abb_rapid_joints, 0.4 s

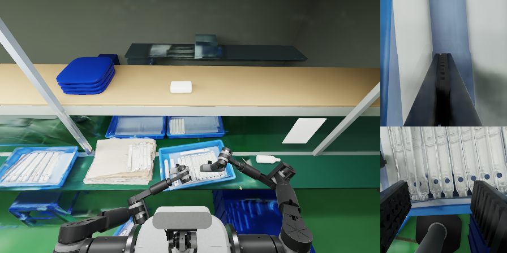R joints -30 68 30 -106 49 96 65, 498 -160 192, 37 16 -92, 7 -99 -15, 47. L joints -116 -109 152 -71 10 96 -70, 572 59 35, 40 15 -91, 16 -98 -9, 0. Camera -85 -8 1253, 69 -2 -72, -1 -100 2
T_ROB_R: MoveAbsJ [-29.8,67.6,30.0,-106.4,49.2,96.4,64.9], vmax, fine, tool0;
T_ROB_R: g_MoveTo 47.2;
T_ROB_L: MoveAbsJ [-116.4,-108.8,151.8,-70.8,10.2,96.1,-69.6], vmax, fine, tool0;
T_ROB_L: g_MoveTo 0.0;

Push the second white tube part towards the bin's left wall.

T_ROB_R: g_MoveTo 45.8;
T_ROB_L: MoveAbsJ [-115.6,-106.5,151.7,-74.1,10.2,97.2,-69.0], vmax, fine, tool0;
